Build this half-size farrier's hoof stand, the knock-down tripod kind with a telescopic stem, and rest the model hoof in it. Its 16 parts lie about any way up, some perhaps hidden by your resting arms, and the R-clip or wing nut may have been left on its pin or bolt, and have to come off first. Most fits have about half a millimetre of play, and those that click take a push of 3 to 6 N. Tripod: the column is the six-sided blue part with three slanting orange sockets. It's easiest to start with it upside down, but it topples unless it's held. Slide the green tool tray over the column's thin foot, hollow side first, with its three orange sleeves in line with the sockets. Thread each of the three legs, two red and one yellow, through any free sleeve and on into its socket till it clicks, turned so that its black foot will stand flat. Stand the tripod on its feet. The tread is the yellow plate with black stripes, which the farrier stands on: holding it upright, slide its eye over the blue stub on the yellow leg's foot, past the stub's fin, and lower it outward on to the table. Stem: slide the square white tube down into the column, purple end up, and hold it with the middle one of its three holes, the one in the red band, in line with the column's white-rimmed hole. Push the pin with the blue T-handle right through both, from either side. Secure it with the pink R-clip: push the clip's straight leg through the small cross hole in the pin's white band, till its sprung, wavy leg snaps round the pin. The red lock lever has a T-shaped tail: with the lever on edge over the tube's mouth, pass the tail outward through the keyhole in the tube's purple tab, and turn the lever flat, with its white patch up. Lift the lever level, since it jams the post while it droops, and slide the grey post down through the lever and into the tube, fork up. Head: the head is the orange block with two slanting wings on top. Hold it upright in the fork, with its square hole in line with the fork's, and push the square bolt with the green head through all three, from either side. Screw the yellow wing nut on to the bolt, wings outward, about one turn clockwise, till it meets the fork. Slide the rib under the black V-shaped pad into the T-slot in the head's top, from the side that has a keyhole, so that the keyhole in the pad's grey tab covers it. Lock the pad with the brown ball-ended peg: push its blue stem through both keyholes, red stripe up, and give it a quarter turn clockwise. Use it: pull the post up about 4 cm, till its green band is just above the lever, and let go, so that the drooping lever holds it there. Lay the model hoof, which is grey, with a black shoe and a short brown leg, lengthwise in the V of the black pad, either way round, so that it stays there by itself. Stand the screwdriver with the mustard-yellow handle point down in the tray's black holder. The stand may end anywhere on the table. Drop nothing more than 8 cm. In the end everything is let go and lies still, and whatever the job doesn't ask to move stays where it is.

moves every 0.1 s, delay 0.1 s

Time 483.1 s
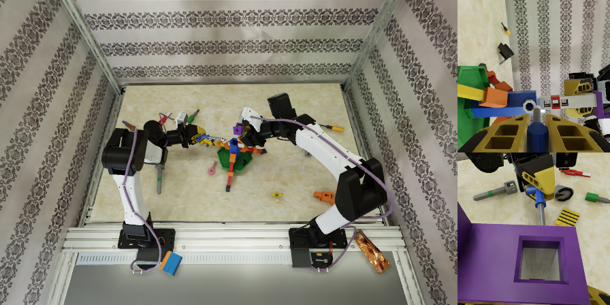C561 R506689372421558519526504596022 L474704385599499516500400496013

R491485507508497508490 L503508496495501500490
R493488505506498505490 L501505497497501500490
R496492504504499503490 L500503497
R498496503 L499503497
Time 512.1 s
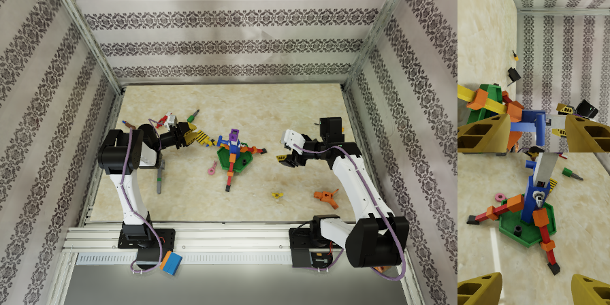C561 R540693357427559535527479594053 L465709391594501535500400502043

R476522470479482476500 L497494495501503500500
R471519476480481471500 L497494496
R473522476482482467500 L499495497
R477524473485483464500 L500498498
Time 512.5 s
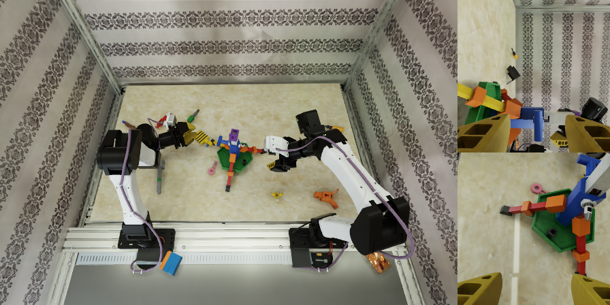C561 R529695351435575513502485599053 L464708390594501533500400501043

R480524471487483462500
R483523469491484460500
R486522468494484459500
R488520465499483458500
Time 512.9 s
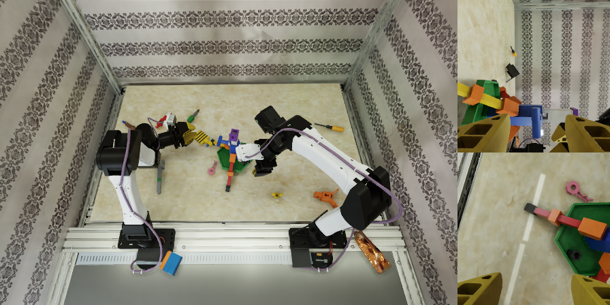C561 R515697345458591497474491596053 L464707390595501532500400500043

R490518465503482458500
R490518469508481459506
R491518474512480461506
R489523491516478465500
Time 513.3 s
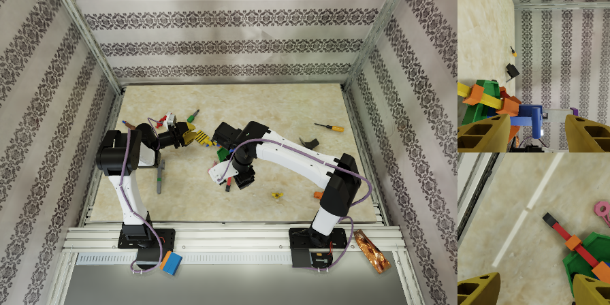C561 R501699335486599499448493585057 L464707390595501532500400500043

R486527505518477468500
R482534525520475472500
R478539537521472475500
R475542542521469476500
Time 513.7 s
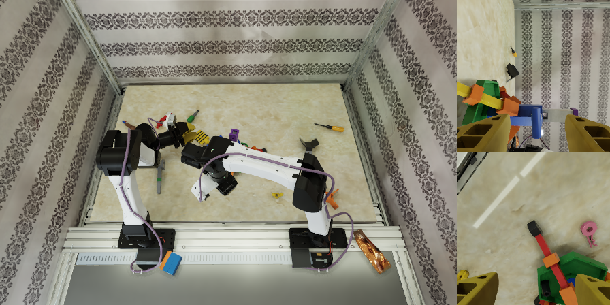C561 R489706336503599516428491569058 L464707390595501532500400500043

R468542544522468478500
R469539538521470480500
R474536532519474480500
R485527522514481483500
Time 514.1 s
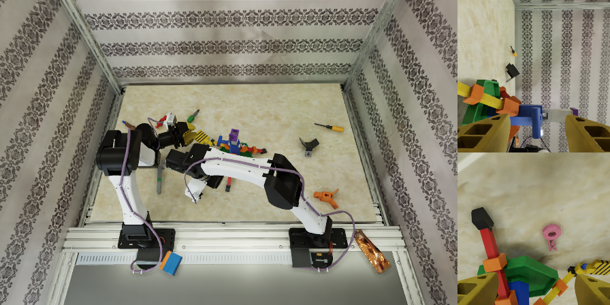C561 R478717347508593536411490545058 L464707390595501532500400501043

R493520516510487485500
R502515510507492487500
R506513505505495488500
R508515502503497489500
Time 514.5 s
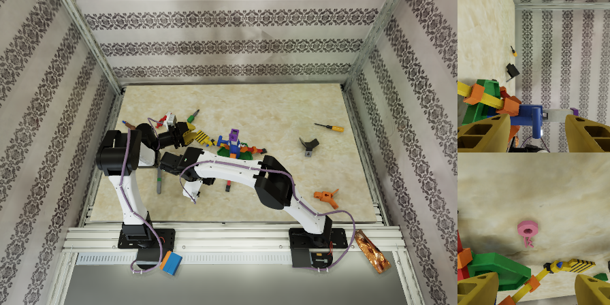C561 R473719352507589545406491533058 L464707390595501532500400501043

R509516501502498489500
R509517500502498489500
R509517500502498489500
R509515499501498490500
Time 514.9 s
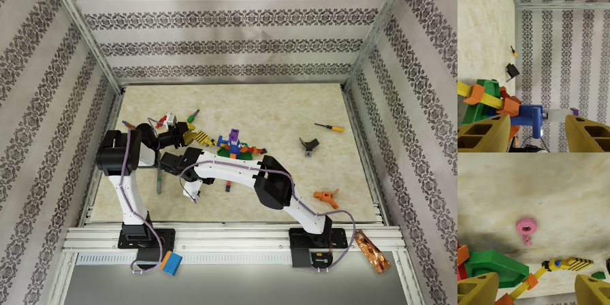C561 R473720353509588547405492532058 L464707390595501532500400501043

R508510499500499492500
R508503499500500495500
R507499499500500497500
R505499499
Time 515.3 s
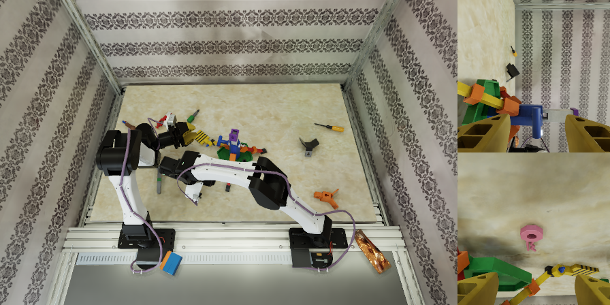C561 R474723353513587548405498531058 L464707390595501532500400501043

R504499499
R503499498
R502499499
hold
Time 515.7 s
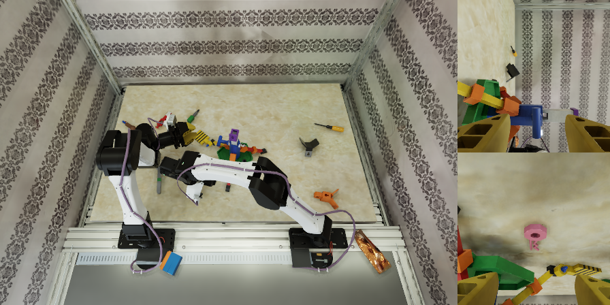C561 R475723353515587548405499530058 L464707390595501532500400501043

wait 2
R502506503499500500500
R504513508498500501500
R504518511497500501500
R500519513497500503500
R496515515498500506500
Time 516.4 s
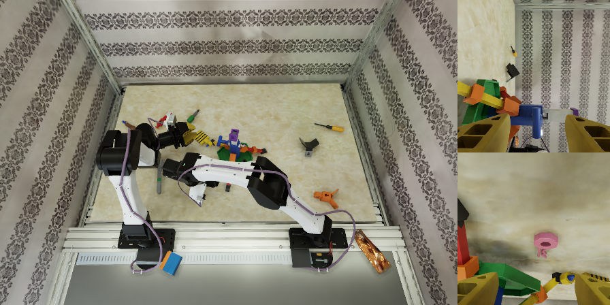C561 R478727353518587547404504529058 L464707390595501532500400501043

R494516513497500506500
R493515509497500506500
R491512508497500506500
R493513507497500506500
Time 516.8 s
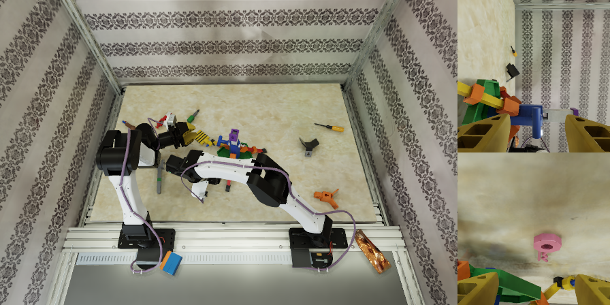C561 R479729356517587546404503529058 L464707390595501532500400501043

R494515507498500505500
R495517507498501505500
R494514507498501505500
R493511506498501505500
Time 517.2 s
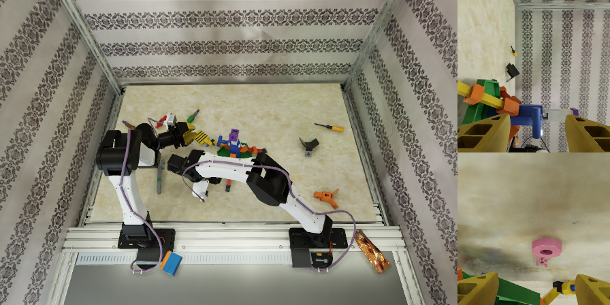C561 R479731357516587546404503529058 L464707390595501532500400501043

R493510504498501504500
R494510503498501504500
R494510503498501504500
R494510503498501504500
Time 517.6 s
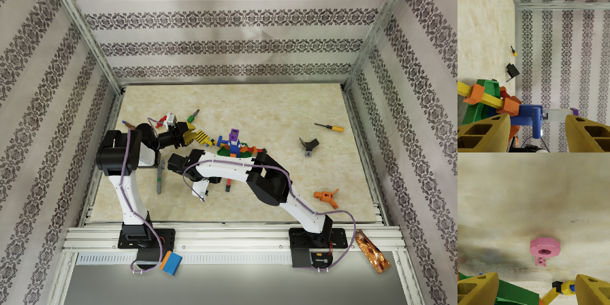C561 R479731358516588546404502529058 L464707390595501532500400501043

R495510503498501503500
R497509502
R499507500
R500503499
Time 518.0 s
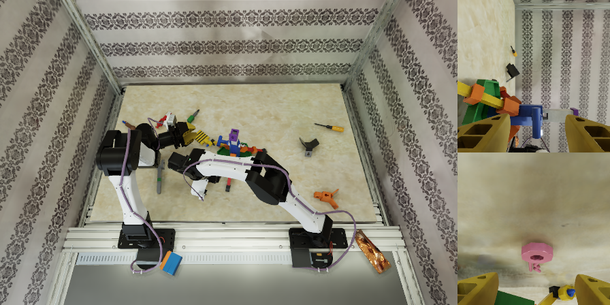C561 R477734359513589544405500530058 L464707390595501532500400501043

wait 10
R500500501
R500502502
R501506504
R501508505
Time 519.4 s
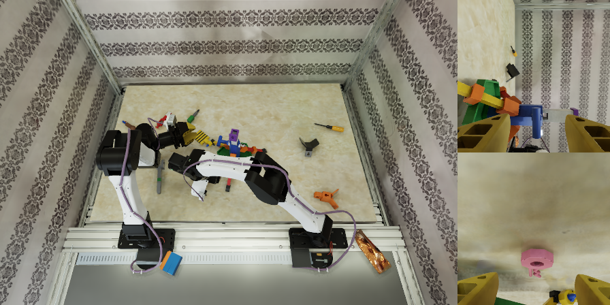C561 R477735359513589544404500530058 L464707390595501532500400501043

R501510506
R500508507
R500509507
R499511506
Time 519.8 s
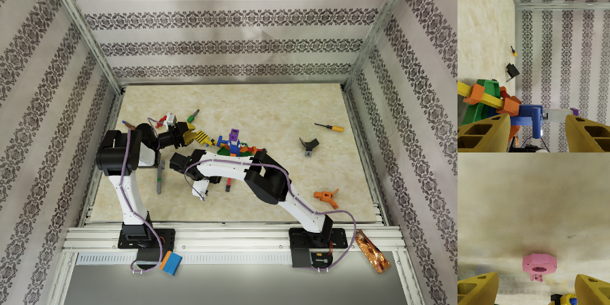C561 R478736359513589544404500530058 L464707390595501532500400501043

R500512506
R500512505
R500512505
R500510504
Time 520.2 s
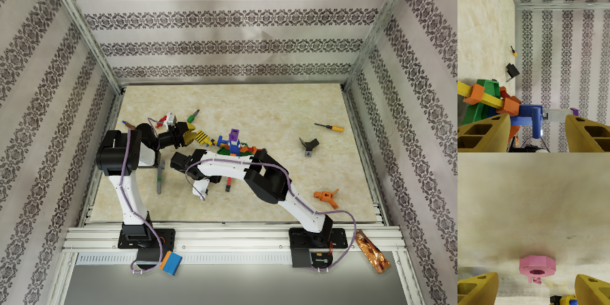C561 R478737360513589544404499530058 L464707390595501532500400501043

R500509503
R500508502
R500508502
R501508502
